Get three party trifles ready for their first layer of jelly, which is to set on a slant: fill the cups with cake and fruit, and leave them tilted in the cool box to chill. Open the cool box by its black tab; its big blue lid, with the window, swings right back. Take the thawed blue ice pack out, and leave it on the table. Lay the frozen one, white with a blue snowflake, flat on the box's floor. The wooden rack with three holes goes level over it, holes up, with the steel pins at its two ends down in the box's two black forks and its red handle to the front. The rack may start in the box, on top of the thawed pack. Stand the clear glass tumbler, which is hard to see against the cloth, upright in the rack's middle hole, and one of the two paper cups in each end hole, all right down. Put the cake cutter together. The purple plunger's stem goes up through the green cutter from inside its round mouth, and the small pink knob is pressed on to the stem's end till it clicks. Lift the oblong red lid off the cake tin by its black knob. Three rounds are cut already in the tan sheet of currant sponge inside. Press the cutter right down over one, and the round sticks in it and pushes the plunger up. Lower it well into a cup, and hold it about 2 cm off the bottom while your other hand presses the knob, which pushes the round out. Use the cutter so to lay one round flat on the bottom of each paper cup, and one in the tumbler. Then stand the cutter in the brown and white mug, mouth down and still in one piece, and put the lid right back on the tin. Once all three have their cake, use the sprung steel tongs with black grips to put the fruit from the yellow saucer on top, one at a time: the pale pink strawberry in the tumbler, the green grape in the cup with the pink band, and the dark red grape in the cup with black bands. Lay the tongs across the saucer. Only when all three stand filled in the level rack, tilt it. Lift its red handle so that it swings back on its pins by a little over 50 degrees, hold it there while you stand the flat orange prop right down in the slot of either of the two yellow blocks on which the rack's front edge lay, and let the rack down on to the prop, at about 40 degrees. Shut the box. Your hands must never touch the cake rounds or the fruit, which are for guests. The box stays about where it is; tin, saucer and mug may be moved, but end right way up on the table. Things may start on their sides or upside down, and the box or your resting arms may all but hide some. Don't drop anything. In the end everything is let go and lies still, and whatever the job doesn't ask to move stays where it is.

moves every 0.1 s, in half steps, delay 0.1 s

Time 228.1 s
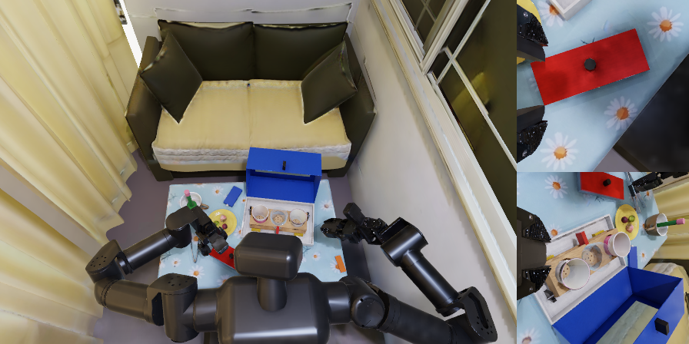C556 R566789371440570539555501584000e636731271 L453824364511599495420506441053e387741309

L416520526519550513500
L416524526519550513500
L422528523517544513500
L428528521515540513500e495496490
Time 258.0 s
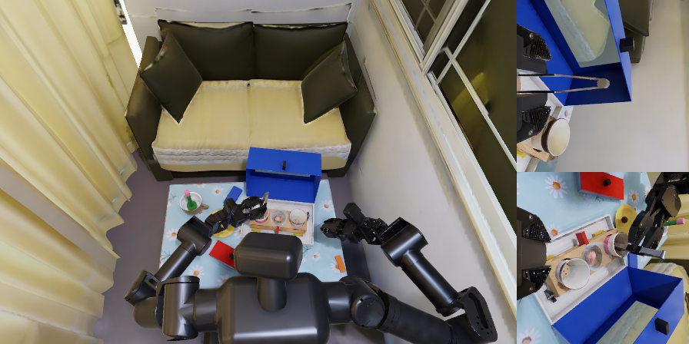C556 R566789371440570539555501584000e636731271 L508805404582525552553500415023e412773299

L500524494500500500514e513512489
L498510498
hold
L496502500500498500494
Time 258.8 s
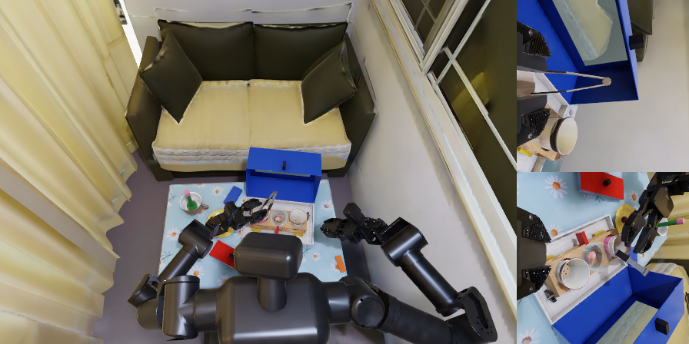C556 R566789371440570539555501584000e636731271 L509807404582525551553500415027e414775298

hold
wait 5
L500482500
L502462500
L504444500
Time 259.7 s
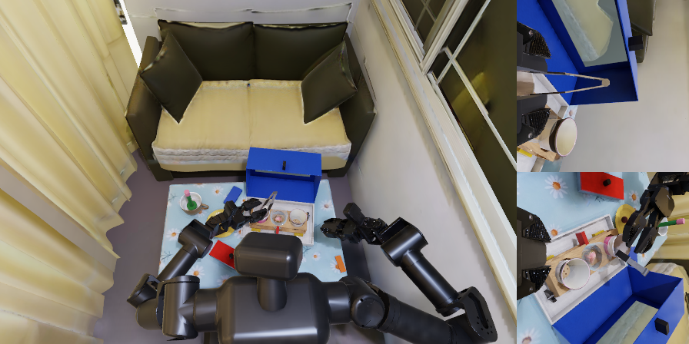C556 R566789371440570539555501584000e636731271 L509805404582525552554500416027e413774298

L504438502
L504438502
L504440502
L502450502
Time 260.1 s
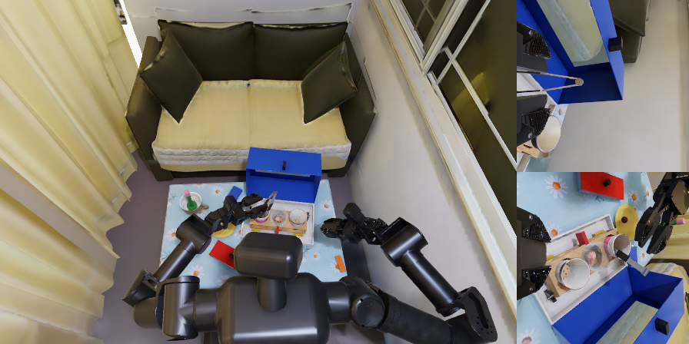C556 R566789371440570539555501584000e636731271 L509794404582525552554500416027e410772300

L502458502
L502476500
L502488500e506504500
Le506506498
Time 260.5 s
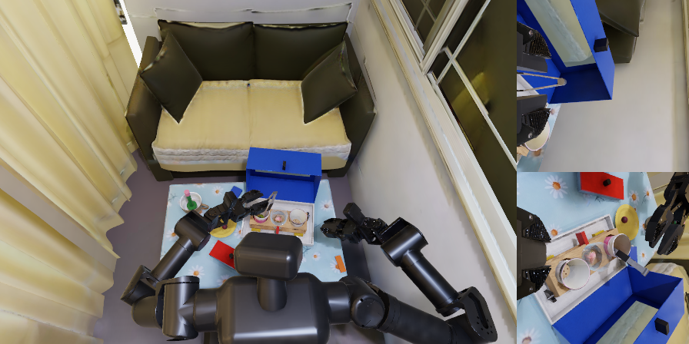C556 R566789371440570539555501584000e636731271 L509789404582525552554500416027e410771301

hold
hold
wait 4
L474488494498496500500
L449474490496492500500
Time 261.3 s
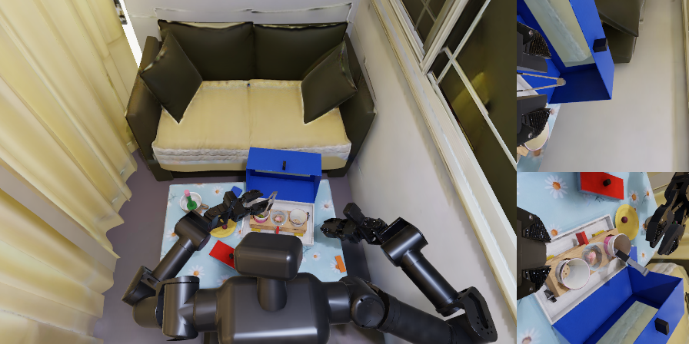C556 R566789371440570539555501584000e636731271 L508788403582525552554499416027e408771298

L407480485496488500500
L381492478496486500500
L371530475496484504500
L376554473498486504500e468474418
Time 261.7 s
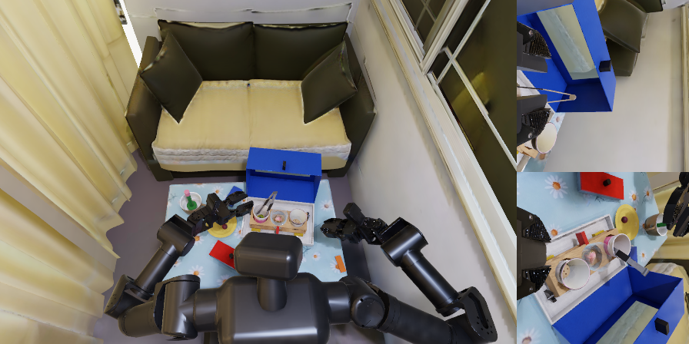C556 R566789371440570539555501584000e636731271 L487785400576526559561498421027e400766288

L390580472496490506500e489488427
L397594479496490506500
L421586484498492506500
L437580488498494504500
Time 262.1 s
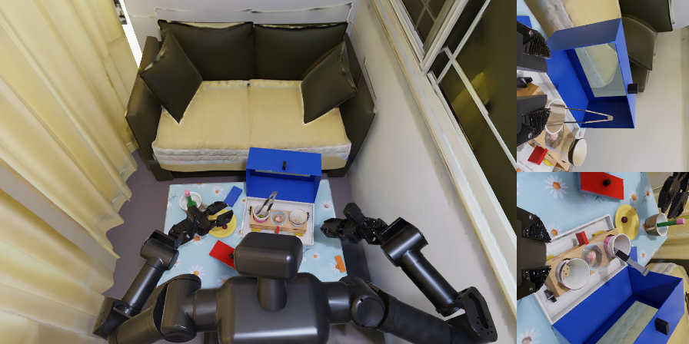C556 R566789371440570539555501584000e636731271 L468801396572530563566499425027e397763277

L459556491
L470544494500496502500
L486522497
L496512498
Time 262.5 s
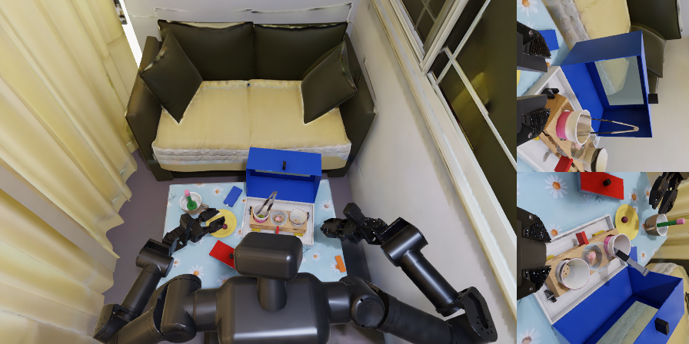C556 R566789371440570539555501584000e636731271 L462810395570531564567500426027e398764274

hold
hold
hold
hold
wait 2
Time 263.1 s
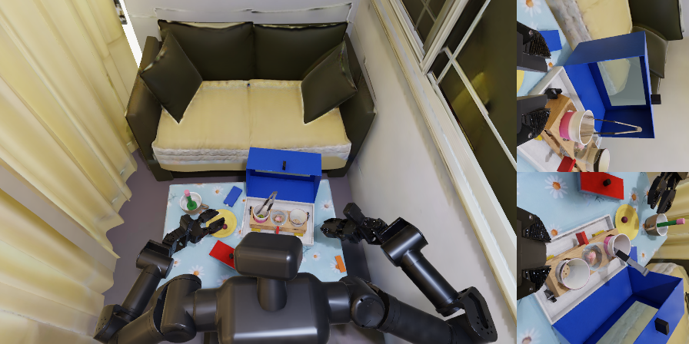C556 R566789371440570539555501584000e636731271 L462810394570531564568500426027e398764275

hold
L526486506496502500527
L551474510492504499527
L593454517488510501521
L615450522486512503509
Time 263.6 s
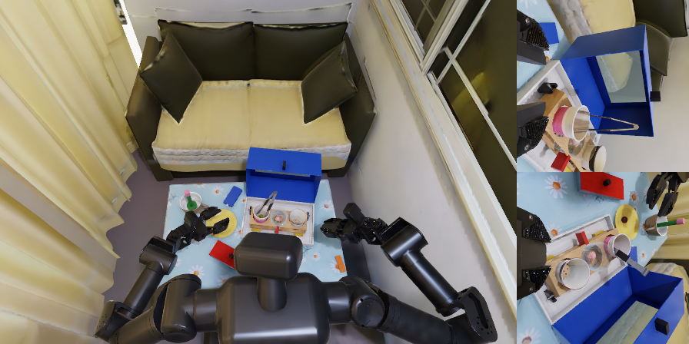C556 R566789371440570539555501584000e636731271 L471808396571536560566495425051e399765280

L631452525489518507500
L631466525489520513500
L613480522493518516500e555526598
L597486521497516516500e556520586
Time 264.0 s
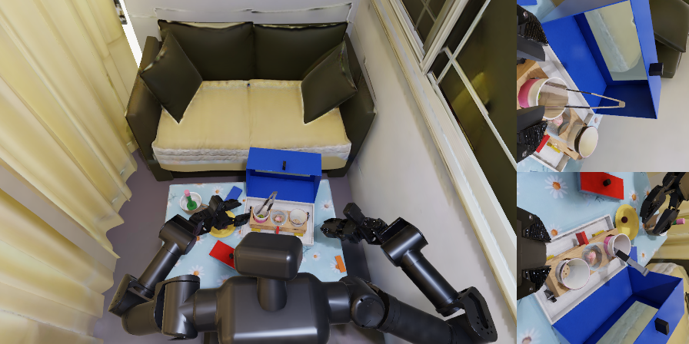C556 R566789371440570539555501584000e636731271 L495802400574547549557494418053e405769297

L569498513497512512500
L549498509499510510500
L524502506500506506500
L510500501
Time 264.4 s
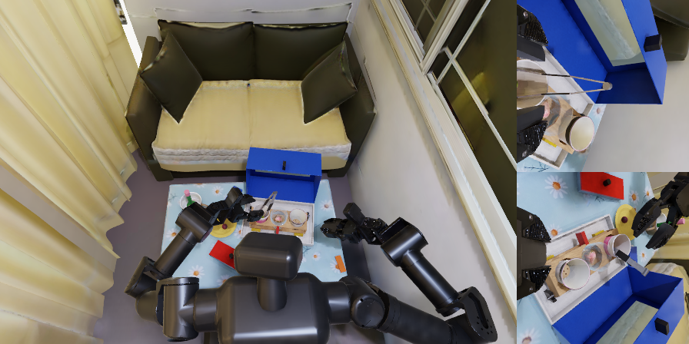C556 R566789371440570539555501584000e636731271 L505802402574552543553496415053e412771307

hold
hold
hold
L513512509
L529522518500498502500
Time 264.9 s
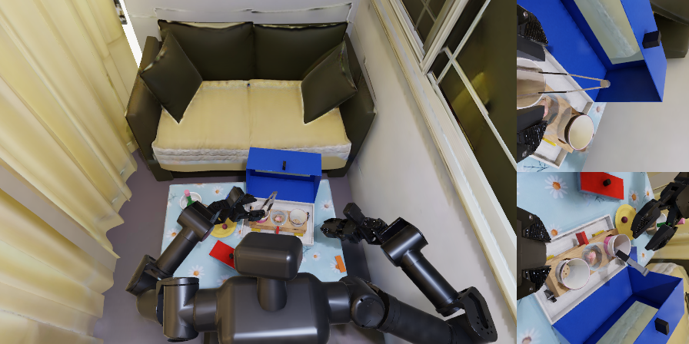C556 R566789371440570539555501584000e636731271 L506803403573553543552497415053e414771309

L541528521
L543528521
L535524518
L529516516
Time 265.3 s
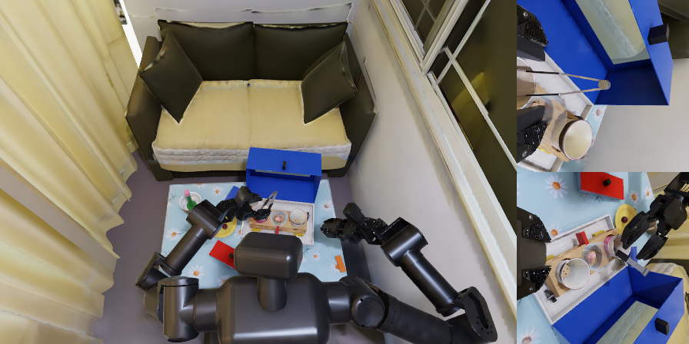C556 R566789371440570539555501584000e636731271 L513808407573553543553497415053e419773312

L515508509500500500473
L506502504500500500473
L500500502500500500478
L500498502500500500490
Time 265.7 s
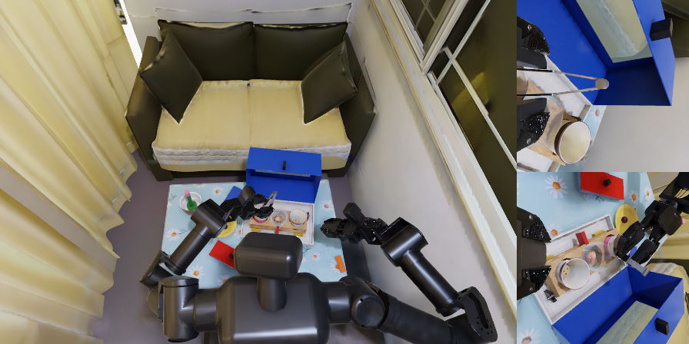C556 R566789371440570539555501584000e636731271 L515810408573553543553497415033e421773314

hold
hold
hold
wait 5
L502472500
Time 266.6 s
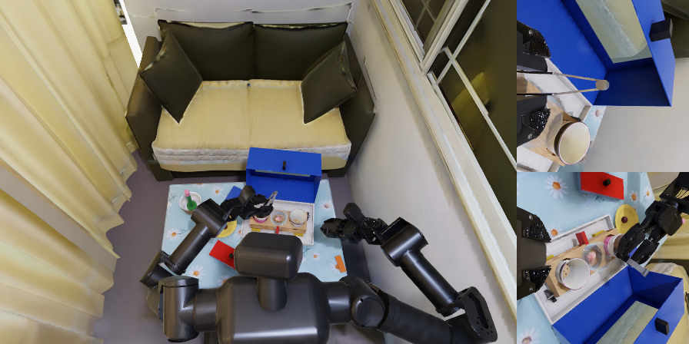C556 R566789371440570539555501584000e636731271 L515810408573553543553497415028e421773315

L502446500
L502418506
L499414508
L496412506
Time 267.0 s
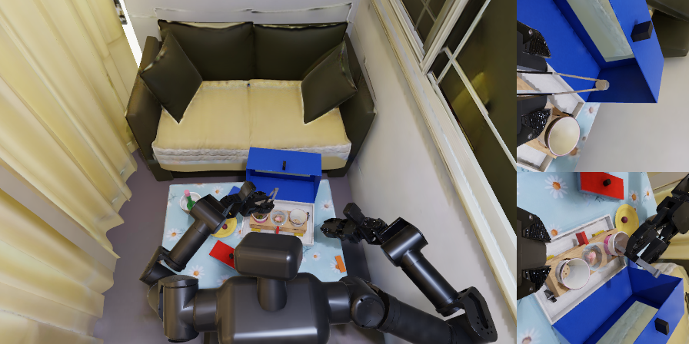C556 R566789371440570539555501584000e636731271 L516800408573554542552496415028e421771317

L488414503504500498500
L442432492511502493500
L401450479513502491500
L368496471509496491500e419500392
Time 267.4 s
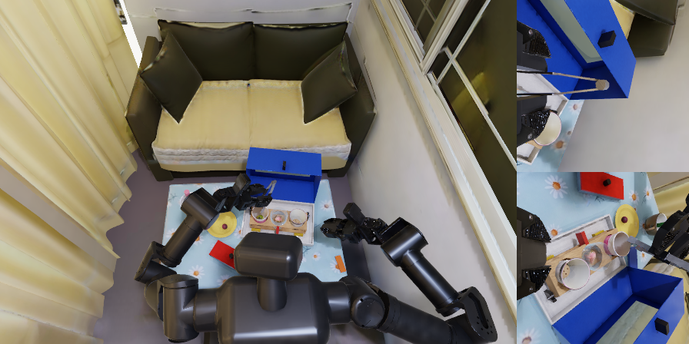C556 R566789371440570539555501584000e636731271 L510784406576549543551498414028e416769315

L370516467509494487500e435504371
L368554467507486486500
L374572467505482488500
L386594466503482490500
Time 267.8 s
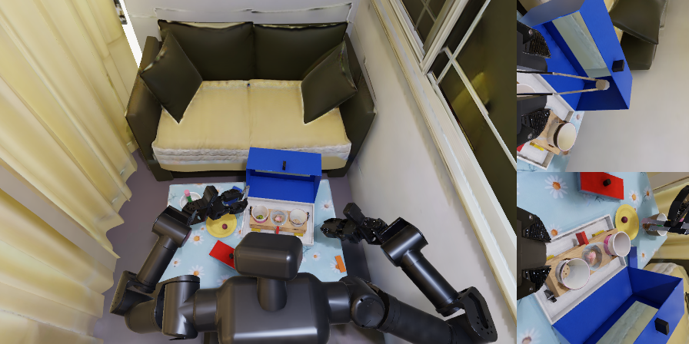C556 R566789371440570539555501584000e636731271 L482788400577536552556499417028e404769291

L396598469505480492500
L420592474502482494500
L437582478502486496500
L457558485502490498500e524516466
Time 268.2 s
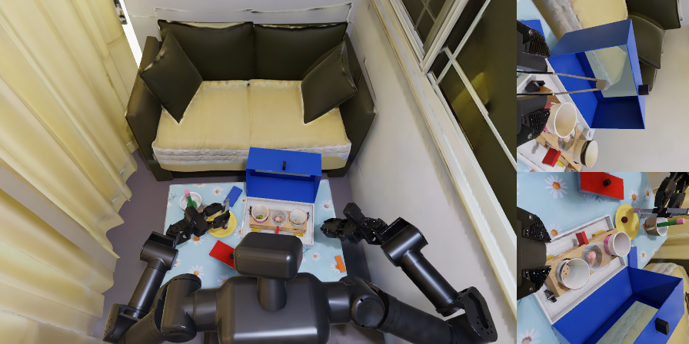C556 R566789371440570539555501584000e636731271 L467803396573531561564500423028e404769275

L469546490500492498500e522514475
L484520495
L490510497
L496502500
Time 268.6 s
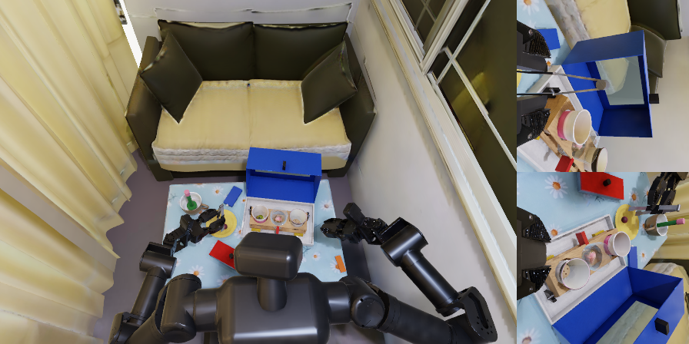C556 R566789371440570539555501584000e636731271 L463810395571529564567499426028e407771271

L496502500
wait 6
L515506513
L530510526
L534514526
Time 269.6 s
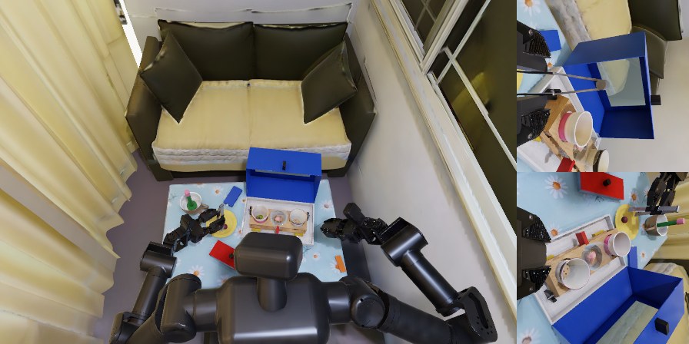C556 R566789371440570539555501584000e636731271 L464812397570530564568500426028e408772273

L527518522500500502500
L515526513
L510528507
L504530502
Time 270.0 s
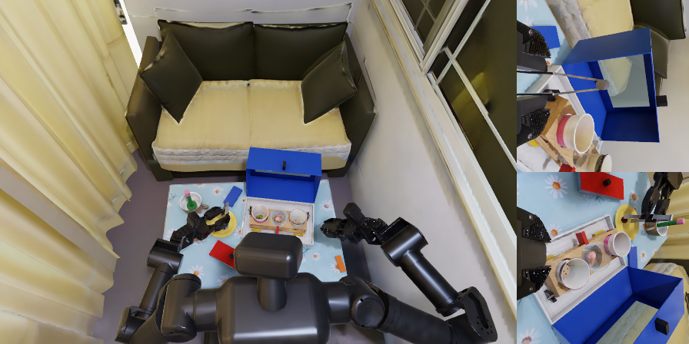C556 R566789371440570539555501584000e636731271 L467816399570531565568500426028e411774276

L504528500
L504514500502502498486
L504504500500502498486
L502498504500500500488
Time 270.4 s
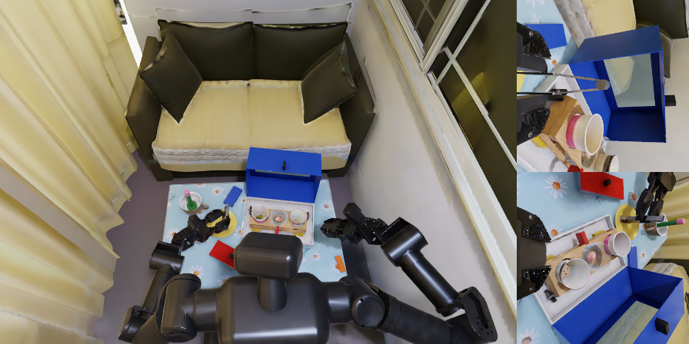C556 R566789371440570539555501584000e636731271 L467820399571530564567500426021e412775277

L504498502500500500493
L504496502500500500494
L504496502500500500495
L504496502502500500495
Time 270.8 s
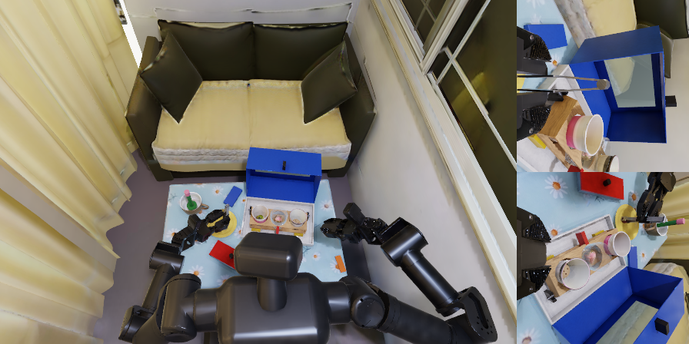C556 R566789371440570539555501584000e636731271 L467820399570531564568500426020e412776277

L504498502502500500504
hold
hold
hold
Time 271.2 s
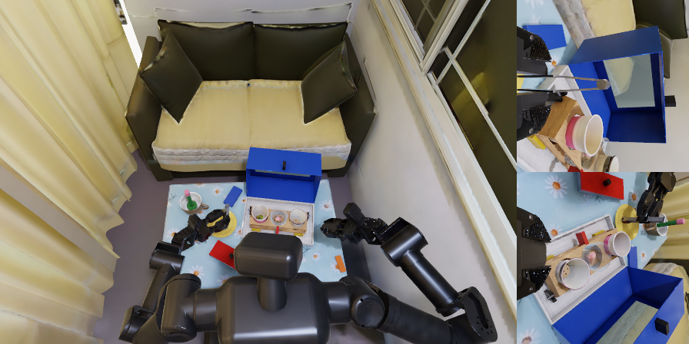C556 R566789371440570539555501584000e636731271 L467820400570530565568500426020e412775277

hold
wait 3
L500472500
L500448500
L502424500
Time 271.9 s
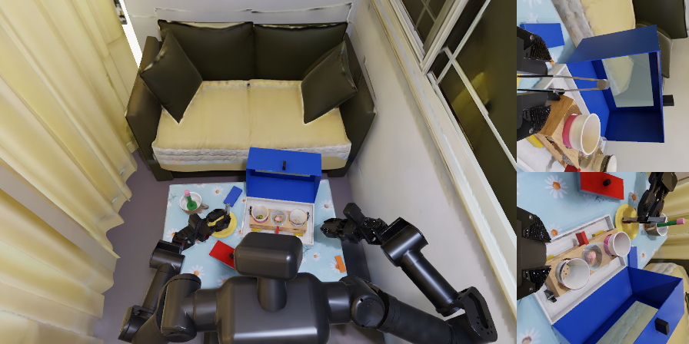C556 R566789371440570539555501584000e636731271 L468817400570530564568500426020e411775277

L504418498
L530406498500494494500
L550402500501488492500
L579404495499486488500
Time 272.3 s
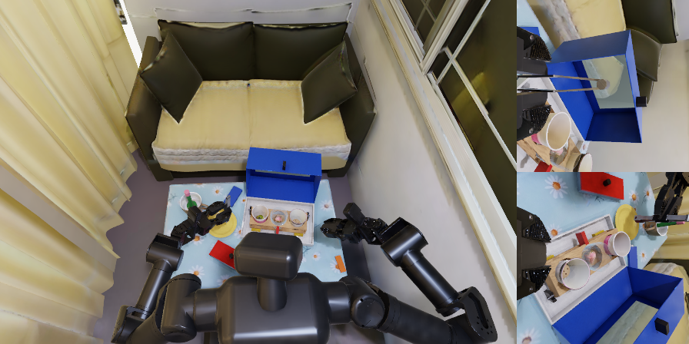C556 R566789371440570539555501584000e636731271 L472800400568529567570499429020e409773275

L586406496501486488500e554534500
L601412495501486488500e571542511
L606418497501484490500
L616430498499486492500
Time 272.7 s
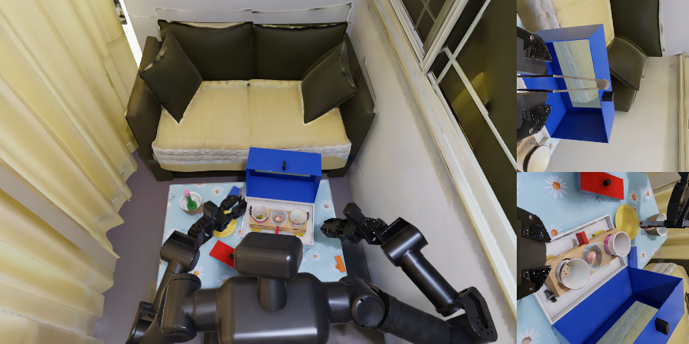C556 R566789371440570539555501584000e636731271 L491782401560525576579492440020e422780277

L623436497499488492500
L631452495500490494500
L633468495500492498500
L637494494500494502500
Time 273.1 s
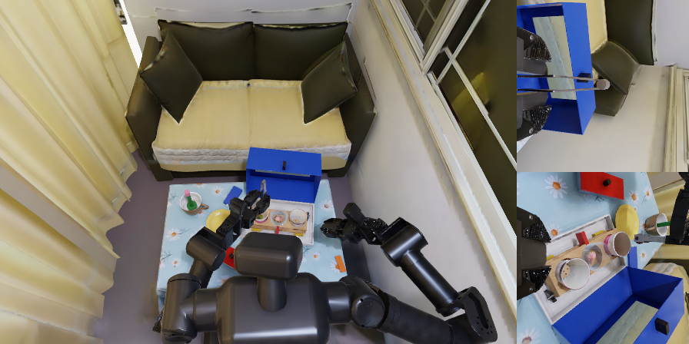C556 R566789371440570539555501584000e636731271 L511774401553524581584490447020e437785284

L635510495502494504500
L627532493501496508500e545500539
L617542494503498508500e531496542
L590548496503500508500
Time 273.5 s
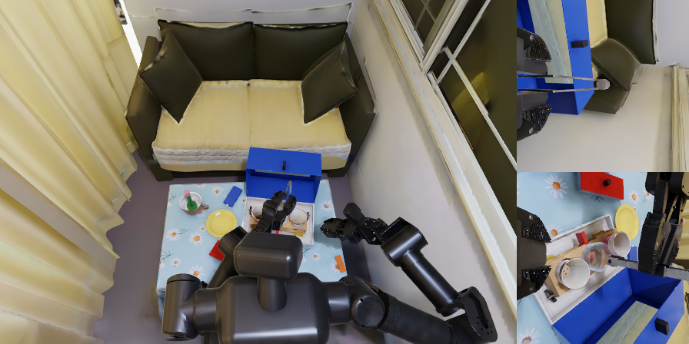C556 R566789371440570539555501584000e636731271 L538778401547525585588495453020e451786291

L573550495503500508500
L548538497504498506500e504496526
L536528497e494494532
L518514499
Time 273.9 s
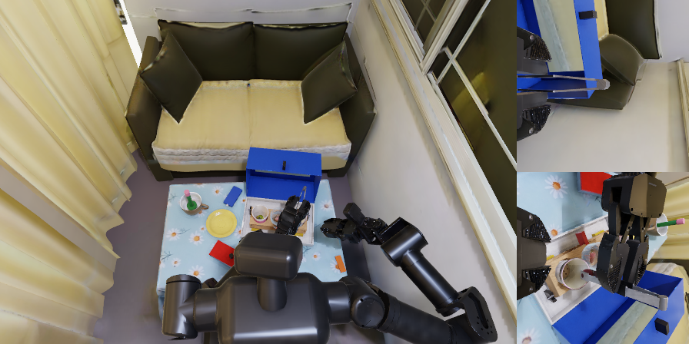C556 R566789371440570539555501584000e636731271 L548785401545525586589499454020e454786295

L506506498
hold
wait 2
L500518498500500502500
L500534498
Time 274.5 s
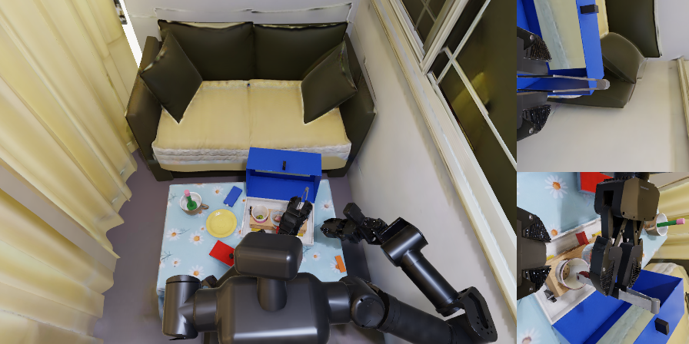C556 R566789371440570539555501584000e636731271 L550787401545525586589499454020e453786297

L498548496
L498552494e471498512
L498552494e471496518
L500548498
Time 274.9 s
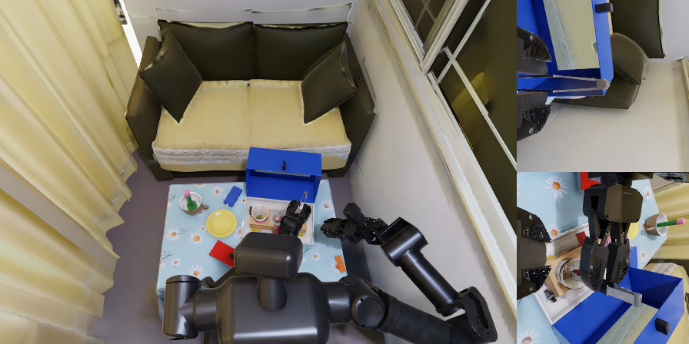C556 R566789371440570539555501584000e636731271 L549796400545525586589500454020e450786297

L500544498
L500548496
L498546494e487498509
L501542492e485496513
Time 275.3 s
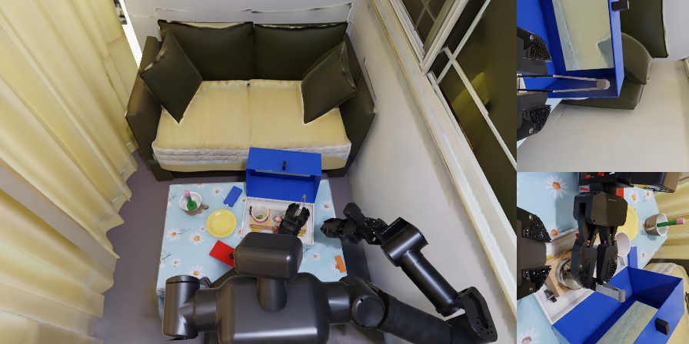C556 R566789371440570539555501584000e636731271 L549805400545525586589499454020e448785298

L500522498500502502514
L500506500500500502505
hold
hold
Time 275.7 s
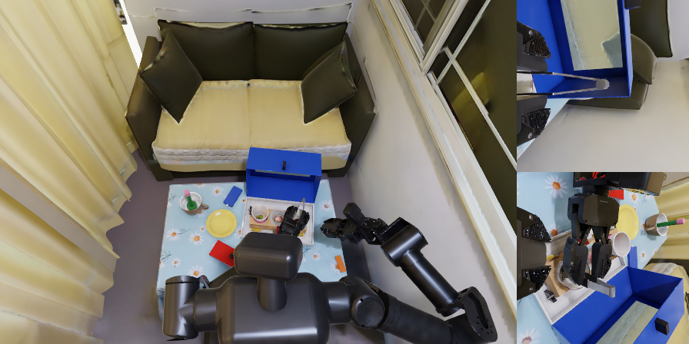C556 R566789371440570539555501584000e636731271 L549807400545525586589500454027e447785299

hold
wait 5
L502480500
L502460500
L502442504
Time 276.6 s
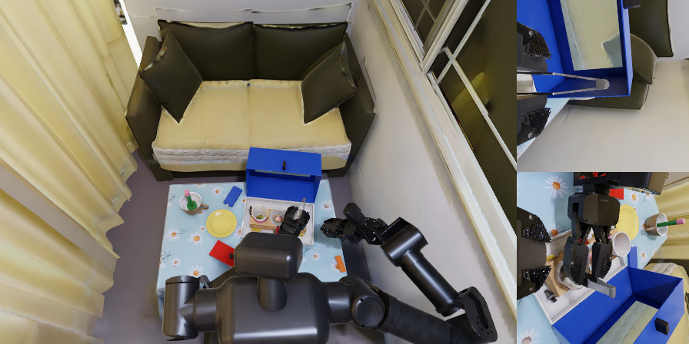C556 R566789371440570539555501584000e636731271 L550804399545526586589501453027e447785300

L499442508
L499442508e490492529
L500442506e490490533
L502450504
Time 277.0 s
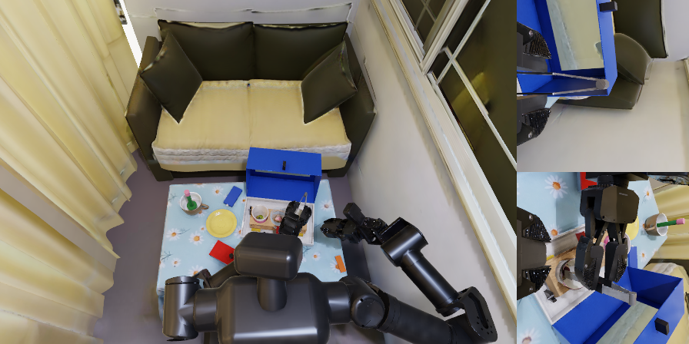C556 R566789371440570539555501584000e636731271 L549793401544526586589500454027e447784304

L502462502
L500480504
L498492504e493496510
Le492498505
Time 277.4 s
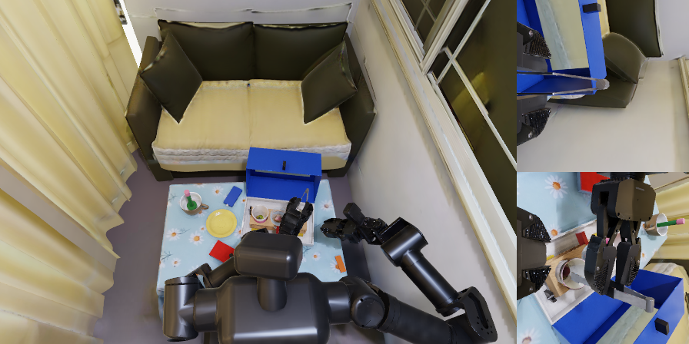C556 R566789371440570539555501584000e636731271 L550788400545525586589500454027e446783306

hold
hold
hold
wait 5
R512514497489508491500 L476488500497516508500
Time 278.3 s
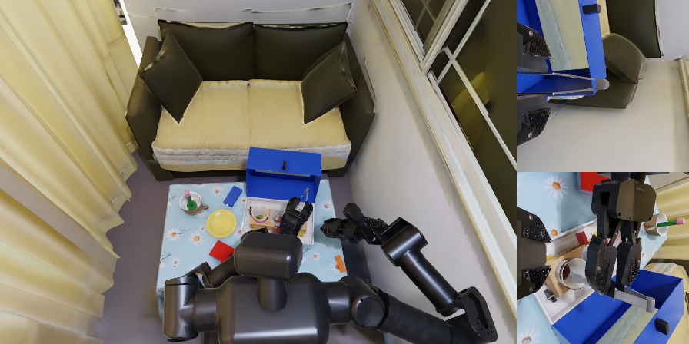C556 R566789371440570539555501584000e637730273 L550788401545525586589500454027e443781309

R523526492477518484500 L452476501493532518500
R528528494475520478540 L419460516494538528500
R530530494473520478540 L413456516492542532500
R536540495469522478533 L407470517489542535500
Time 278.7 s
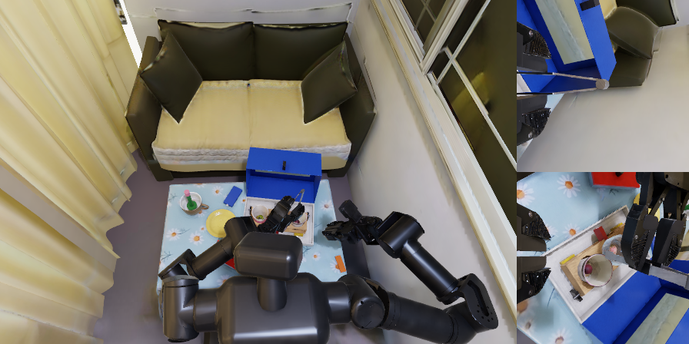C556 R570795368454583532566508574024e639725283 L539786398561542567571509430027e430773319

R540544495470524476515 L404478519487540537500
R545550493468526474505 L400494519485534541500
R545556491466528474500 L398502521485530545500
R551570492464530471500 L399520515481526547500
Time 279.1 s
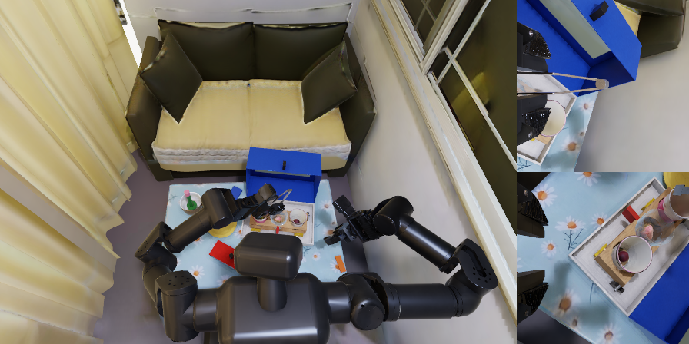C556 R576804366473595518580512559039e637711304 L520787399561567542545514412027e417754334

R553582486460532471500 L397530515478522551500
R555590484458532469500 L391548514476514552500
R555596484458532469500 L389556516476508552500
R551590486464528471500 L387574512474500552500
